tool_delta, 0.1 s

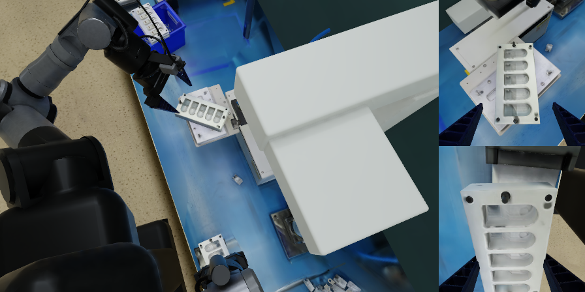R -1 880 -50, -4 99 10, -91 0 -41, 71. L -102 744 389, 64 72 -25, -36 0 -93, 89. Camera 968, 0 95 31, 100 0 0

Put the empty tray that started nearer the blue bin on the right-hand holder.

R514515500501500510459 L500500500500500500501
